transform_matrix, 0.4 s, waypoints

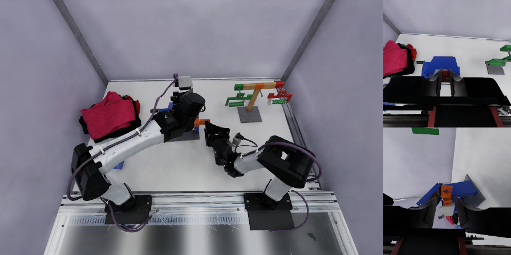R 320 -54 131, 98 7 -17, -17 -1 -98, 50. L 351 53 277, 94 8 -34, 8 -100 0, 18. Camera -114 14 860, 51 1 -86, -1 -100 -2
right matrix: 0.066 -0.173 0.983 0.320 -0.998 -0.007 0.066 -0.054 -0.004 -0.985 -0.173 0.131; gripper: 0.050
left matrix: 0.334 0.085 0.939 0.351 0.032 -0.996 0.078 0.053 0.942 0.004 -0.335 0.277; gripper: 0.018

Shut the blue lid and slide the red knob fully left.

right matrix: 0.068 -0.174 0.982 0.320 -0.998 -0.007 0.067 -0.054 -0.005 -0.985 -0.174 0.131; gripper: 0.049
left matrix: 0.379 0.075 0.922 0.310 0.049 -0.997 0.061 0.047 0.924 0.022 -0.382 0.228; gripper: 0.000
